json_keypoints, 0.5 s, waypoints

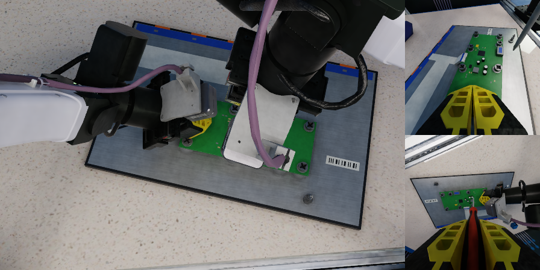R 218 -59 212, 8 15 -98, 33 93 17, 19. L 270 -6 45, 0 -82 -57, -100 4 -7, 0. Camera -19 31 711, 37 -5 -93, -8 -100 2
{"right": {"points": [207.4, -77.2, 329.8, 211.1, -77.0, 208.3, 224.0, -41.3, 214.9]}, "left": {"points": [269.9, 92.7, 112.5, 260.3, -5.8, 43.9, 280.2, -6.6, 45.2]}}

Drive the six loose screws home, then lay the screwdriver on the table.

{"right": {"points": [207.0, -75.6, 325.5, 210.1, -71.1, 205.2, 216.5, -52.3, 207.8]}, "left": {"points": [261.6, 96.4, 92.7, 247.3, 2.5, 18.7, 267.3, 1.6, 18.6]}}
